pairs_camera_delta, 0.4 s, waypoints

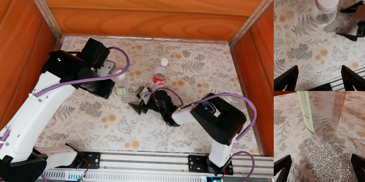R -9 36 809, -80 -27 54, 52 -76 39, 91. L -131 -8 592, 10 20 98, 92 36 -17, 62. Camera 779, 2 -43 -90

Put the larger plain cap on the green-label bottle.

R: position x=-1 y=-12 z=-37 rotation rx=+4.4 ry=-2.4 rz=+4.7 grip=+1 | L: rotation rx=+0.1 ry=+0.1 rz=+0.0 grip=+1
